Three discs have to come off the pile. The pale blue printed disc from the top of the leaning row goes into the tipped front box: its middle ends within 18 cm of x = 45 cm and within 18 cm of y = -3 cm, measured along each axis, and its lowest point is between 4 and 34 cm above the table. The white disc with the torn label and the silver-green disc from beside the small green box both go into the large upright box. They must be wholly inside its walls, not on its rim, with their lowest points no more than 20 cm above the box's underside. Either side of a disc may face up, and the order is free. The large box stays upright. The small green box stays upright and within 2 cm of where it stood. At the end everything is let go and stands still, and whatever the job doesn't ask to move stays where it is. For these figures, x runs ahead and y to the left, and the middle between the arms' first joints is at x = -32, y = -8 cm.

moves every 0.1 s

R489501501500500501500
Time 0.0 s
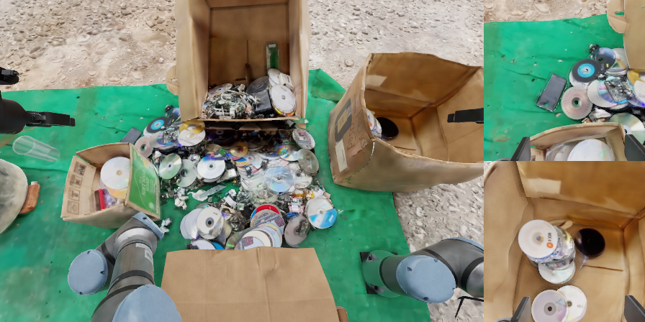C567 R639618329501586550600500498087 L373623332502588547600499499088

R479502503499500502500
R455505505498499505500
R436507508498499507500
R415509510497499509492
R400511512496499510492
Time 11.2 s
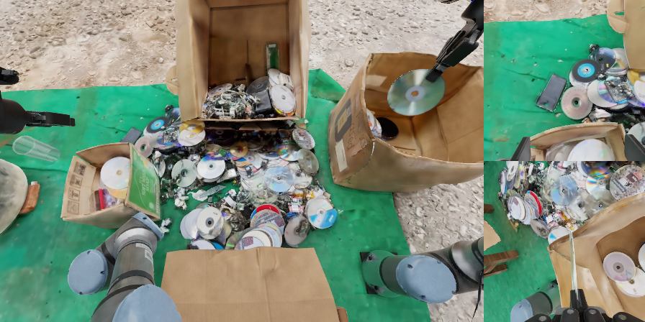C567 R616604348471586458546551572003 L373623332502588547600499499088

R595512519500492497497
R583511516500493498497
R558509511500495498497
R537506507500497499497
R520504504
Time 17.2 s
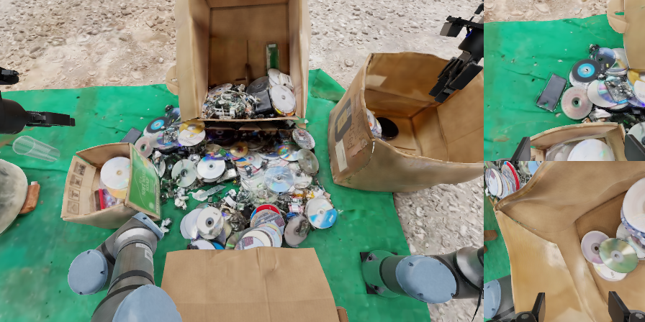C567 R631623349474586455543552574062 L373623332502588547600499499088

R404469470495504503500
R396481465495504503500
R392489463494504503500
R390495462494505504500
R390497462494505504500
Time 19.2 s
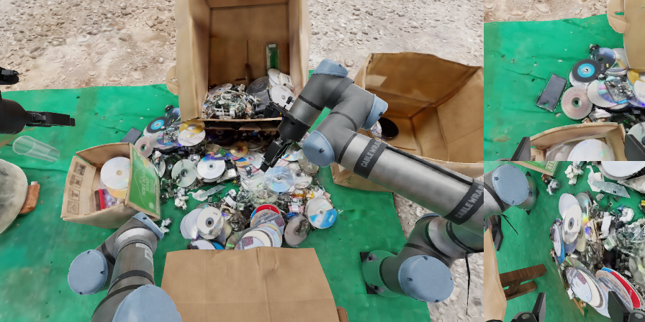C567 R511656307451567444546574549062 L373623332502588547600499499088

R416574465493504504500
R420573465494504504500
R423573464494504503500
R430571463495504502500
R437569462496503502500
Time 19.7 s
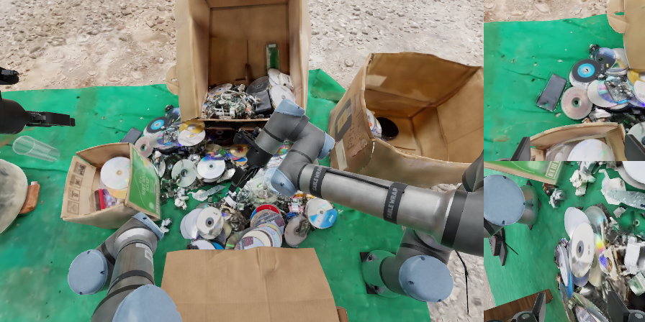C567 R487678297446561442545579542062 L373623332502588547600499499088

R448562465497502501500
R458555467
R472539476
R483526485
R491515491
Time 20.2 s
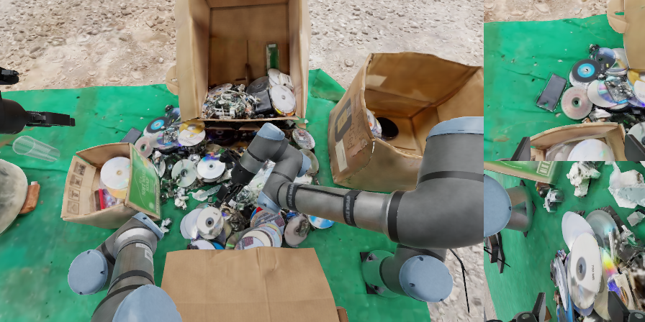C567 R476692289445560442544580540062 L373623332502588547600499499088

R496508496
R498504498
R500503499
hold
hold
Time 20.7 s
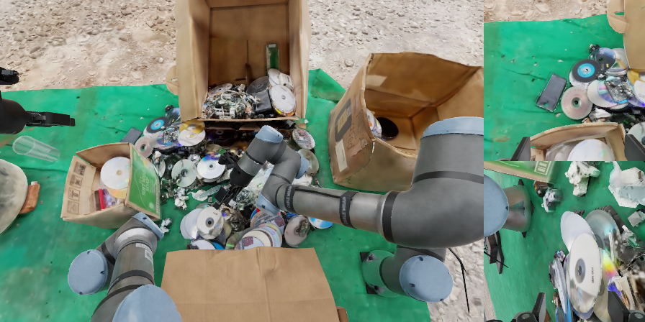C567 R475693288445560442545580540062 L373623332502588547600499499088

hold
hold
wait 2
R502501489498504499500
R504502477495509498500
R506503465492513496500
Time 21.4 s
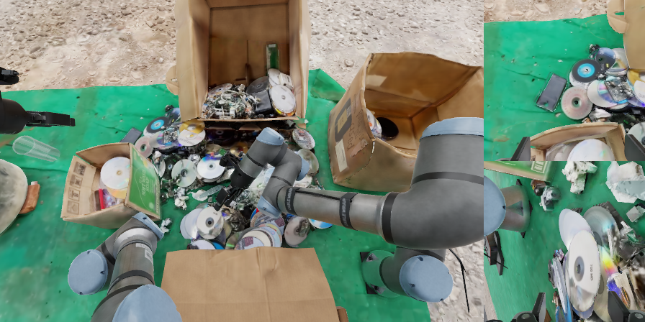C567 R476694286444560442547580537062 L373623332502588547600499499088

R508503456490517496500
R504509459491515496500
R499514465492512497500
R492515474495508498500
R486516482497504499500
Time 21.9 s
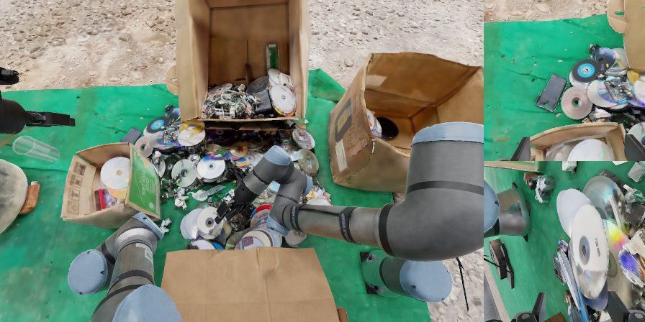C567 R476698274438557446554581523062 L373623332502588547600499499088

R482514487
R480512490
R484507493
R488504496
R493501498500500500460
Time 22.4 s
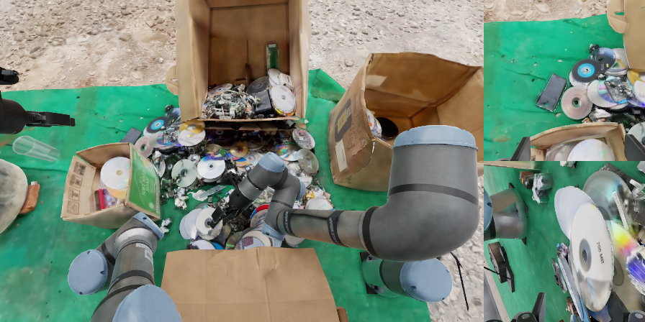C567 R472701272438557446555581522062 L373623332502588547600499499088

R496500499500500500460
R497499499500500500460
R498498499
R498498499500500500460
R499498500500500500463
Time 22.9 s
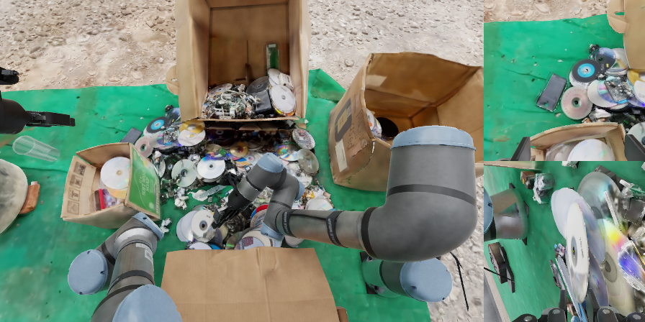C567 R471701271438557446555581522022 L373623332502588547600499499088

R499498500500500500478
R499498500500500500478
R500491503500500500483
R501484505500500500495
R504473513
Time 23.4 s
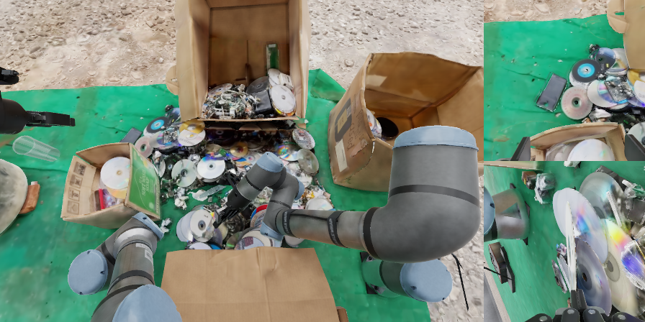C567 R471699272439557446555580522002 L373623332502588547600499499088

R506465521
R507461527
R508459530
R506469523
R505478516
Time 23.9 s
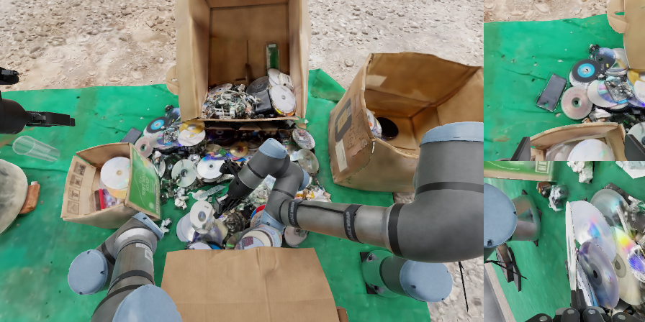C567 R472689279439557446555580522002 L373623332502588547600499499088

R503487510
R502493505
R501496503
R501498502
hold
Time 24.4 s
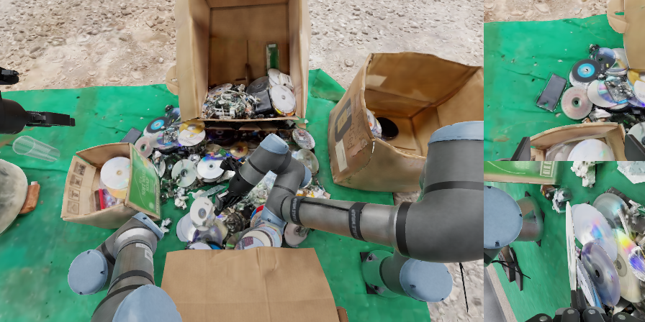C567 R473686280439557446555580522002 L373623332502588547600499499088

hold
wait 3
R510492505
R521483510
R539468518501499500498
R554455525
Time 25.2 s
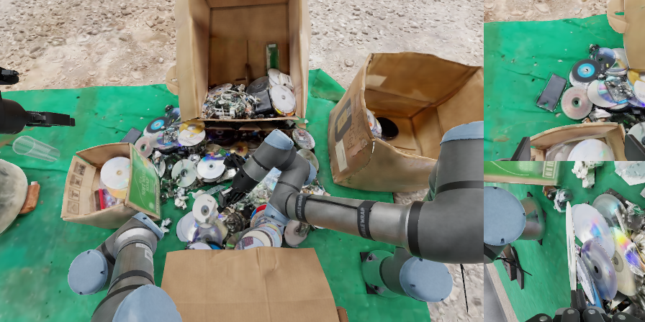C567 R477682283438557446555581523002 L373623332502588547600499499088

R566445531502498499498
R574438535
R579434537
R582432538502498499498
R582431538 L511502498498502499500
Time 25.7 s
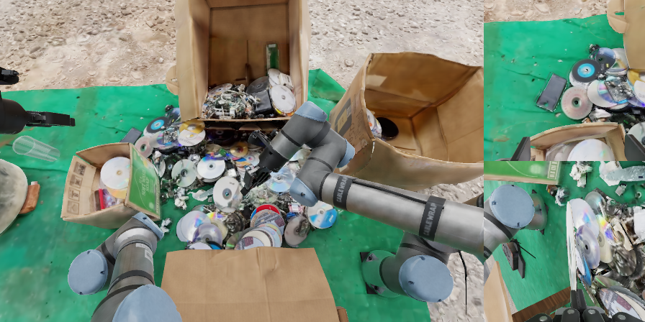C567 R499664294440559446555580525002 L373623332502588547600499499088

R583430538502498500498 L521505495496505499500
R583430538502498500498 L545510490492509497486
R583429538502498499498 L564514486489514496486
R584430538502497499498 L585518482485518494474
R584430537502497499498 L599521478482521493474
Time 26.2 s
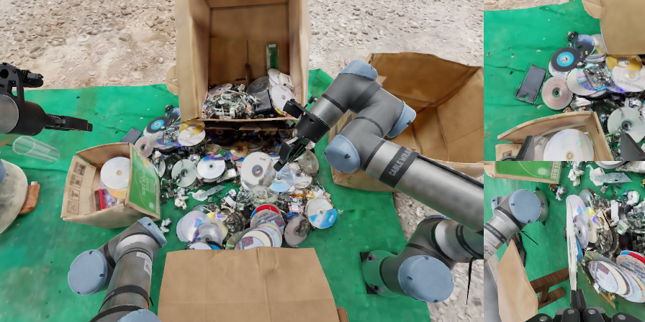C567 R523643306441560446555579528002 L388626329510592538599494488078

R586432536502497499498 L608523476480523493469
R588433535502497499498 L613524474479524493477
R590435534502497499498 L616525473479525493470
R592438533502497499498 L617526472479525493477
R595441531502497499498 L615530468479525493472
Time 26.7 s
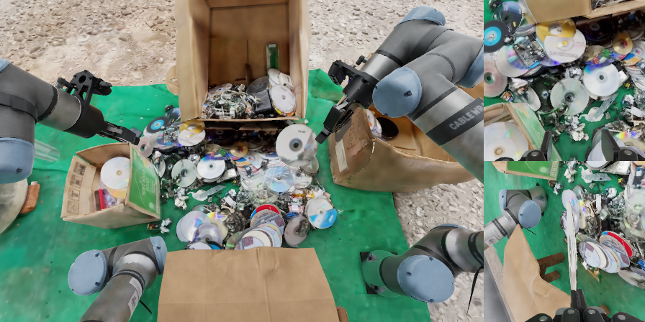C567 R549623318444562446554578532002 L421633322524596514592482467048

R596444530503497499498 L613533465479525493478
R599447528503496499498 L608540459479525493476
R601450526503496499498 L603545454480524493483
R603456526504495498498 L594553448481523493483
R605460525504495498498 L586560442481522493488
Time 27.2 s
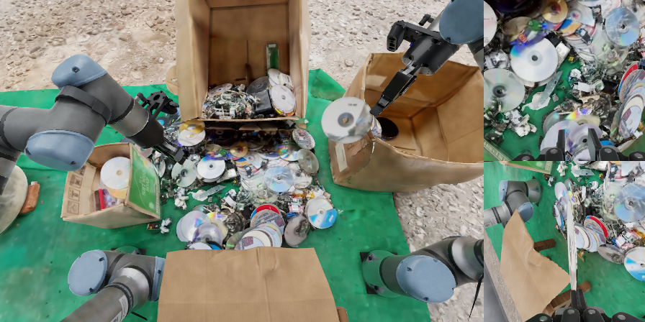C567 R579607327446565446554576537002 L453646310531594486580466450023

R607469526505494498498 L574567436483520494489
R609475527506493498498 L565572432484519494493
R610485529507492497498 L555576429485517495495
R611492531508490497498 L547579427486516495500
R610502533509489496498 L541581425487515495500
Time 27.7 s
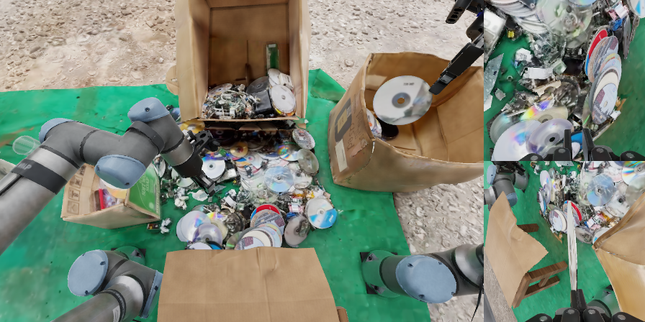C567 R611600336452570447553571546002 L473667291532588465567453442014

R610509534510488496498 L537582424488515495500
R607517535511487496498 L532577426489513496500
R604522535511487495498 L529573427491511497500
R591523531510488496498 L523562434493508498500
R578523527509490496498 L518552441495505499500
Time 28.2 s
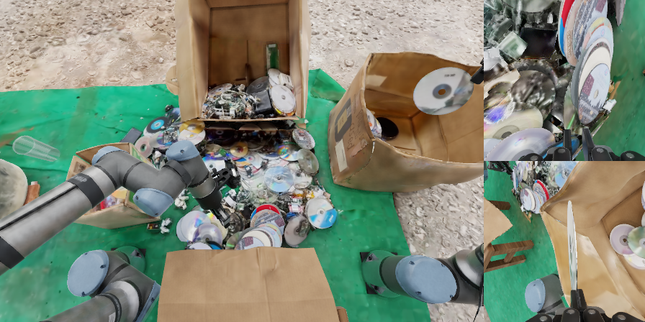C567 R642604347462578450549563561002 L483690270531582452557444440014

R555517519506493497498 L512536457497503499500
R535512512504495498498 L507523472
R519507507502497499498 L504513484
R510504504 L502506492
R505503502 L501503496
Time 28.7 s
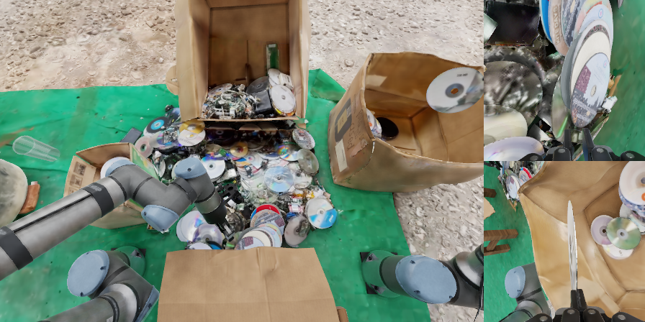C567 R653607350466581452547559566002 L485697261530581450555442440014

R502502502 L500501498
R501502501
hold
hold
hold
hold
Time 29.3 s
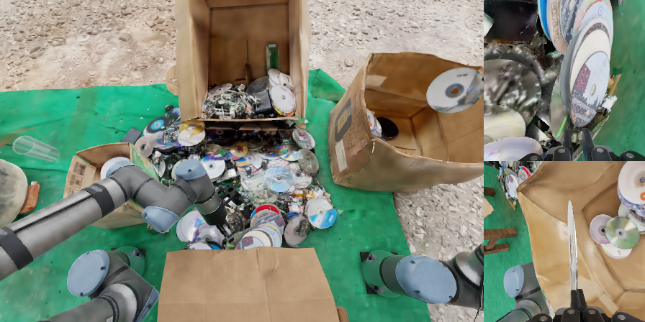C567 R654608351466581452546559566002 L485697260530581450555442440014

hold
hold
hold
hold
hold
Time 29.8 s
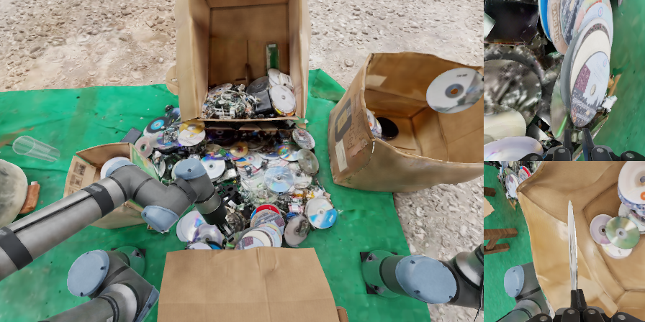C567 R653608351466580451546559566002 L485697261530581450555442440014

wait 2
R498514498 L503508496
R497528497 L506515492500500501500
R495552494 L508521488
R493570492 L509525484500500502500
R492586490 L509523484
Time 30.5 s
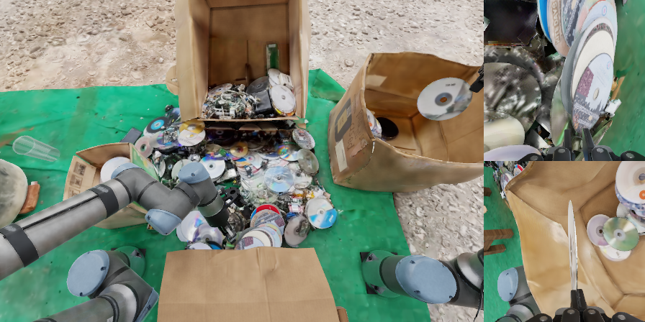C567 R652618350466580451546559566002 L487701259530582450556443440014

R491596488 L508521486
R491602487 L505515489
R490604486 L503510492
R490601485 L501506495
R489598485 L500504496
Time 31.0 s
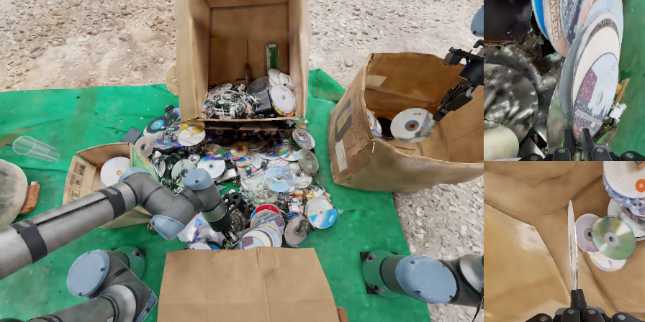C567 R650648346466580452546559566002 L488705257529582451556444439014

R489590484 L500502497
R488584484 L500502498
R488576483
R488571483
R489566483
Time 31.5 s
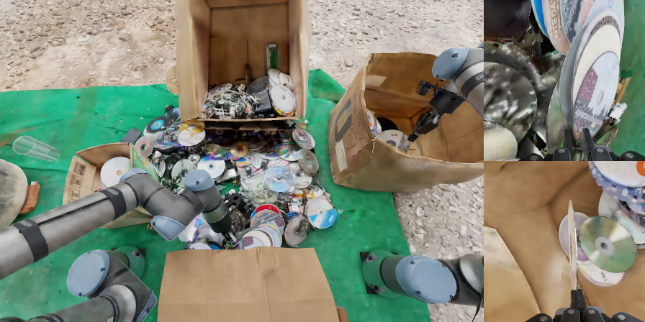C567 R646673341466580452546559566002 L489705256529582450556443440014

R489563483
R490554485
R491547487
R494533491500501500540
R496522495500501500540
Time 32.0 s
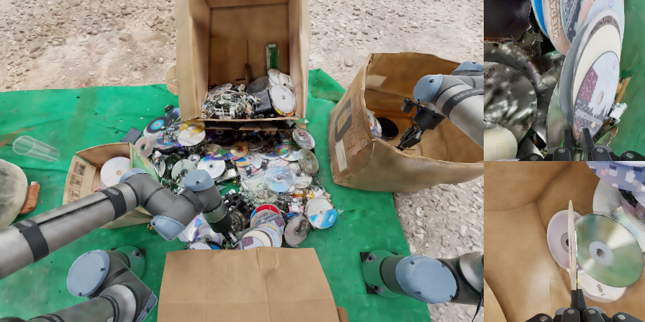C567 R643688337466581452547559566002 L488705256529582450556443440014

R498514497500500500540
R499509499500500500540
R499505499500500500540
R500504500500500500540
R500503500500500500529
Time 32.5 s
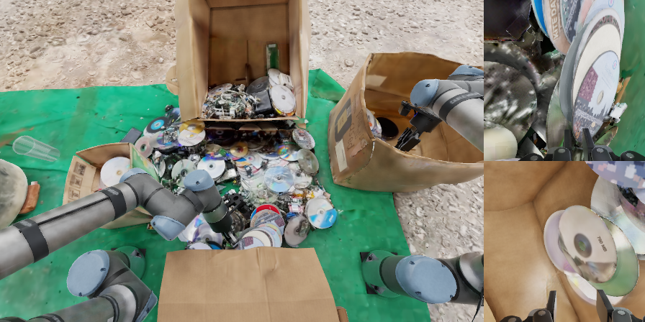C567 R643690337465581452547559566044 L488705256529582450556443440014

R500502500500500500528
R500501500500500500523
R500501500500500500510
hold
hold
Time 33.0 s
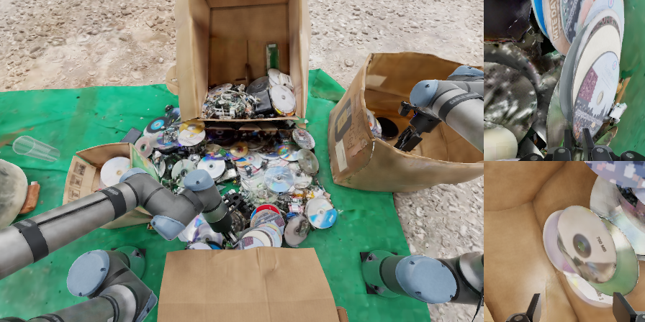C567 R643691337465581452547559566070 L488705256529582450556443440014

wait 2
R504491505 L500502499
R507482510 L501505499
R511461515 L502505498
R514443518 L503506497
R515422520 L503505496
R516406520 L503504495
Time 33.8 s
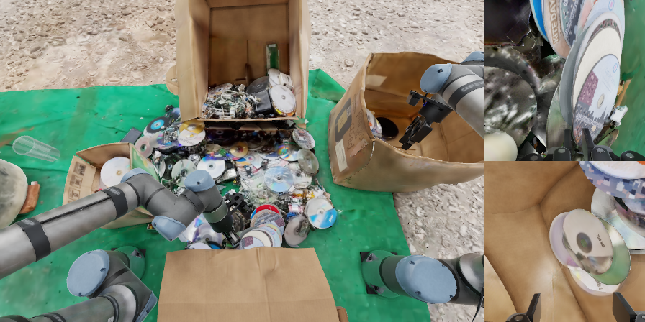C567 R646679341465581452547559566070 L489706256529582451556443439014

R515394519 L503503495
R515387518 L503502495
R514384517500500499495 L504500495
R514383516500500499495 L505498495
R513389514500500500493 L505496494499499497500
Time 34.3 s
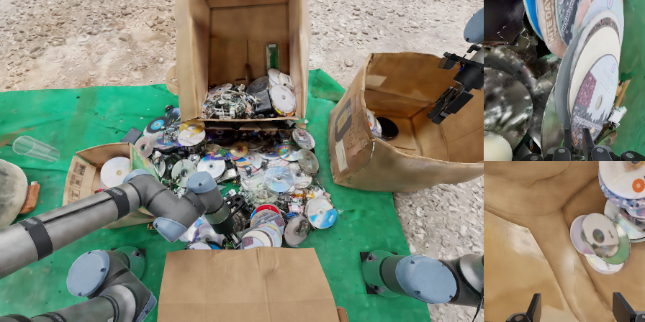C567 R650646347466581452547559566068 L490706255529582450556444440014

R512395513 L505493492499499493500
R510414510500500500495 L505490491498499490486
R508431507 L504487490498499489486
R506454504 L505483489497500489486
R504472502 L506480489496500490490
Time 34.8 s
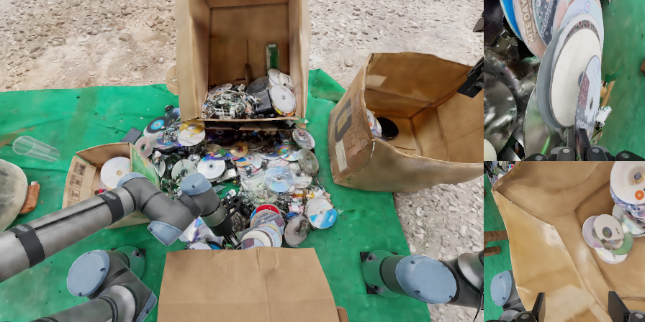C567 R652621351466581452547559566062 L492703253537578449551438441007

R503485500 L508477486495500492492
R502493500 L511475483495499494495
R501497500 L508470490496499496500
R501498500 L506466498497499497500
L501466513
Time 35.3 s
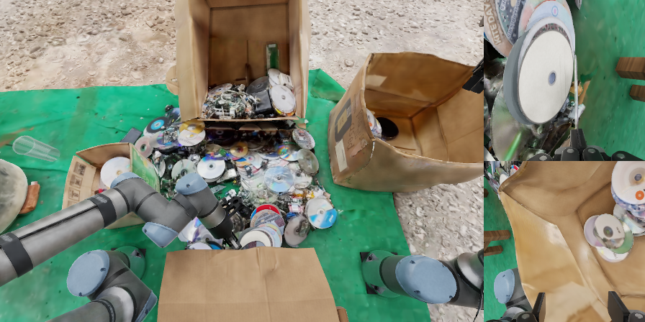C567 R653618351466581452547559566062 L494695250542574447548432444002

L496467526
L493471534
L491475538
L492483530
L495489520
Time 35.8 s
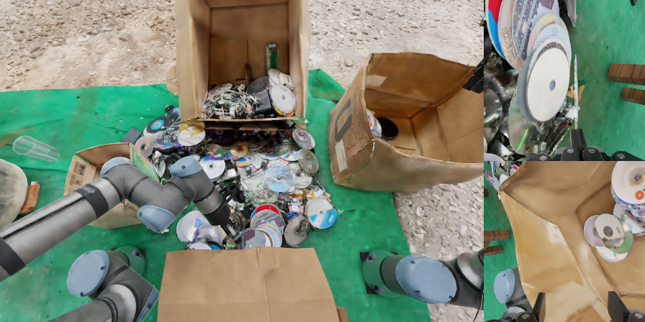C567 R653618351466581452547559566062 L493687259543573446547431445002

L497494511
L498497505
L499499502
hold
hold
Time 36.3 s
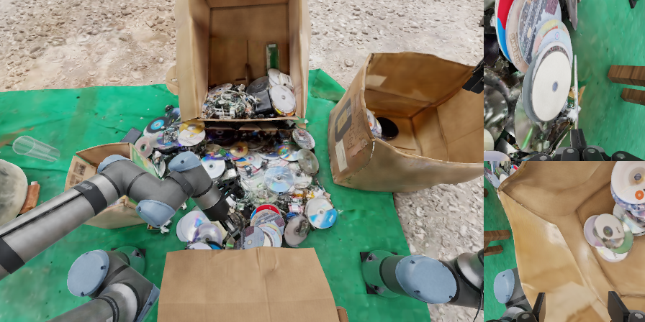C567 R653619351466581452547559566062 L492685261543573446547431445002

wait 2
L507490509500496500498
L514480517500491499498
L525464532501483499498
L534450544501476498498
L541438554501470497498
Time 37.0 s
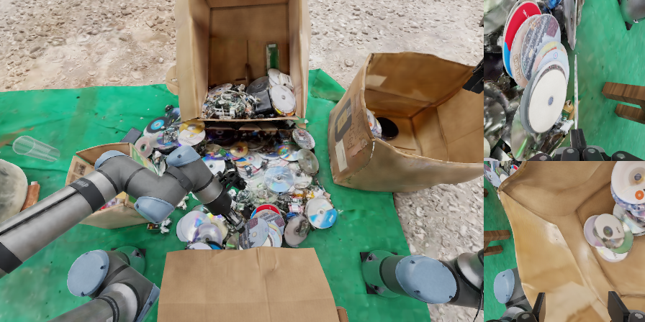C567 R653618351466581452547559566062 L497678267549573452553431450002

L546430561501466497498
L545427568501463496498
L543425574501461496498
L535429582501458495498
L528432588501456495498
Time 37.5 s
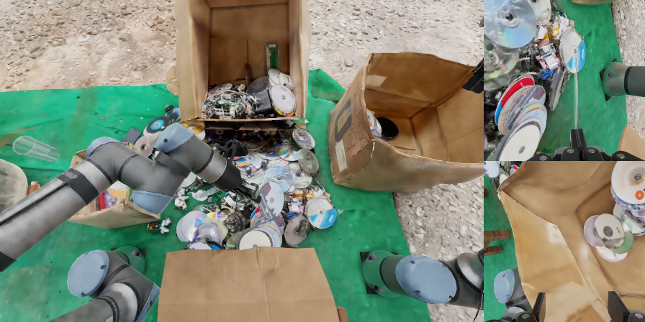C567 R653618351466581452547559566062 L510658288565572476566430473002

L516441595501454495498
L507448601501453495498
L494458605501453495498
L484466607501453495498
L473476608501453495498
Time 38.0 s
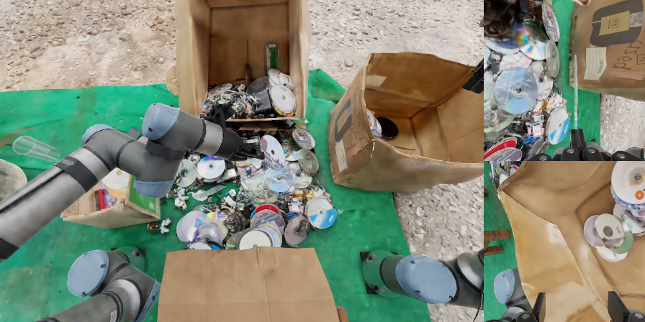C567 R653618351466581452547559566062 L511643319572569510569427505002

L466484608501454495498
L461492607502454495498
L459497607502455495498
L459505606502454495498
L459511605502454495498
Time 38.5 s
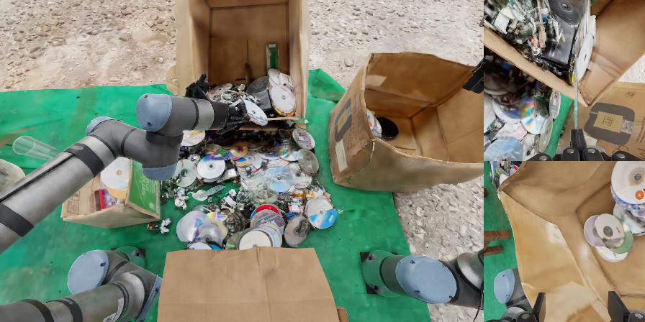C567 R653618351466581452547559566062 L500641351561565544556424535002

L462523601502454495498
L465533598502454495498
L474545585501461496498
L483554573501467496498
L492555556501477497498
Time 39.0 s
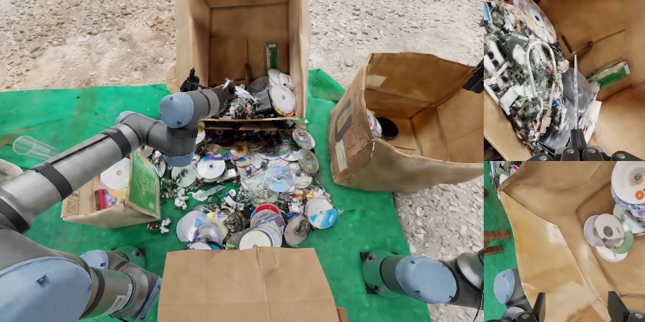C567 R653618351466581452547559566062 L490652379539563567533422553002

L499553543501486498498
L502539528501492499498
L503526516500496499498
L503515508500498499528
L502508503500499500528
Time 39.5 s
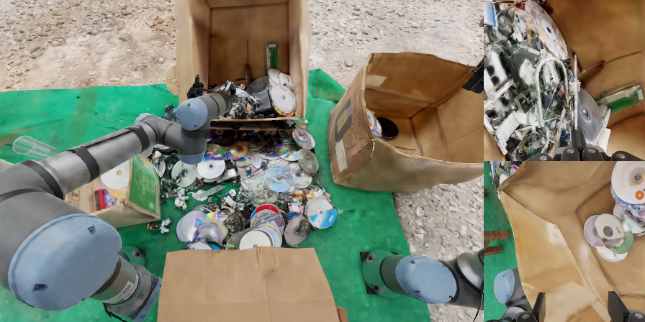C567 R653618351466581452547559566062 L490663388533562571527421556002

L502504501500500500528
L501502500500500500528
L499495494500500500520
L496489488
L489475476
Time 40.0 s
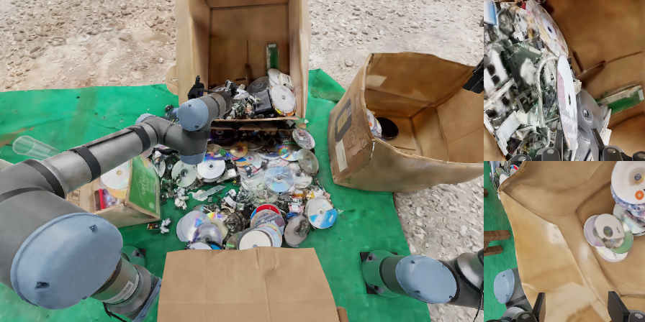C567 R653618351466581452547559566062 L490663387533562571526421556030

L483462464
L476447452
L472435443
L471433442
L471435443
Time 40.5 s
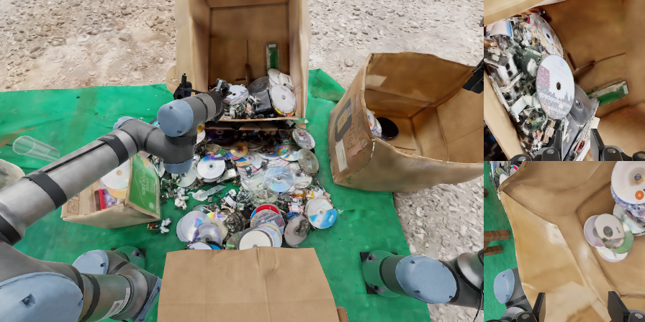C567 R653618351466581452547559566062 L484647374533562571526421556030

L478452457
L485469471
L491483483
L495492491
L497496495
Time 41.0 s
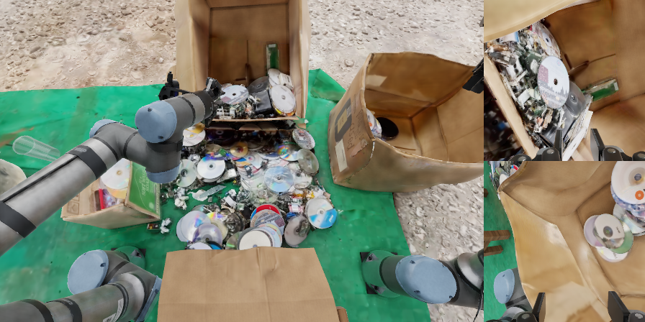C567 R653618351466581452547559566062 L480638365533562571526421556030

L498498497
L498499498
hold
hold
hold
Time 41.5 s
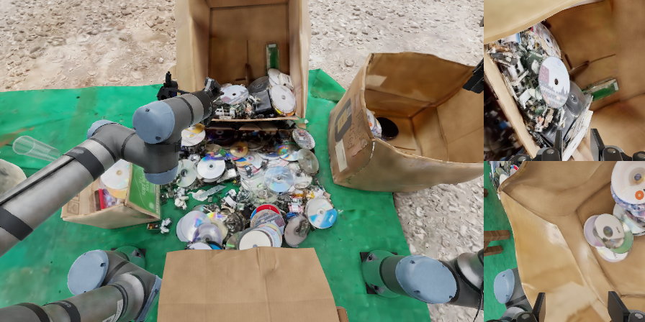C567 R653618351466581452547559566062 L479637364533562571526421556030

hold
hold
hold
hold
hold
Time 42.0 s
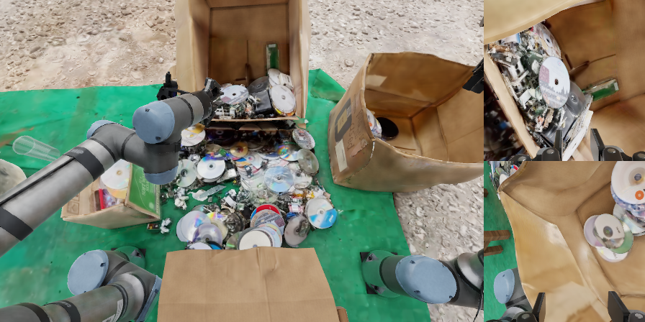C567 R653618351466581452547559566062 L479637365533562571526421556030

hold
hold
hold
hold
hold
